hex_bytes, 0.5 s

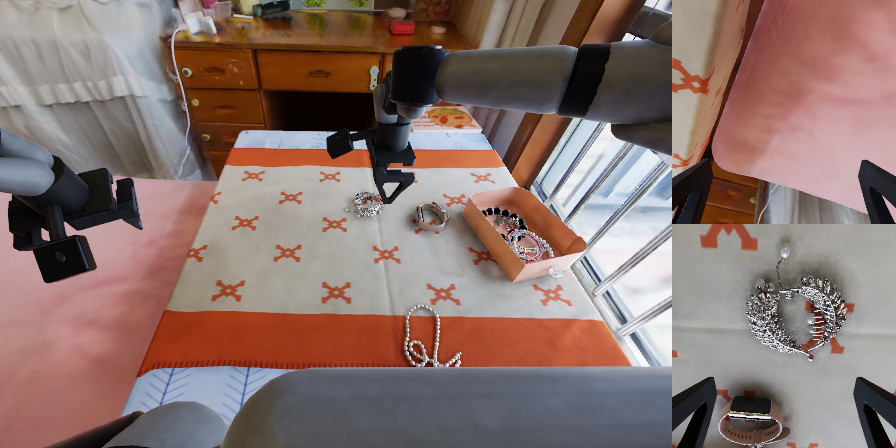R 94 368 454, 0 100 1, -5 -1 100, 85. L -340 332 295, -10 97 23, -90 1 -44, 89. Base. Camera 438, 0 73 69, 100 0 0

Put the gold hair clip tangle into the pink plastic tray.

8BA85B8107FA80182D0B0800800800800800800029800800800
